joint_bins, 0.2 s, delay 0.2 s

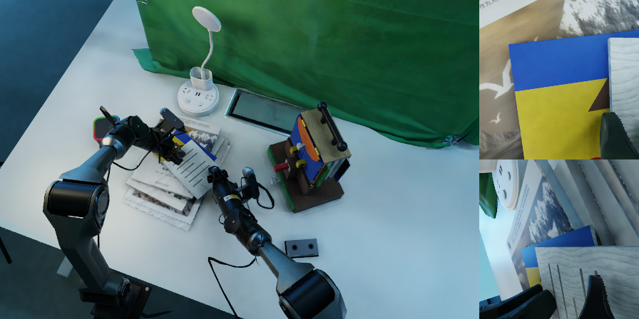R joints 56 131 -88 64 -12 32, 375 181 51, 61 57 -55, -40 -39 -83, 48. L joints 10 107 -70 -30 45 60, 409 313 59, 31 -30 -90, -46 -88 13, 21. Camera 31 -19 1020, 39 15 -91, 35 -94 0

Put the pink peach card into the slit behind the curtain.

129 128 129 124 126 133 45 144 128 118 114 140 147 51
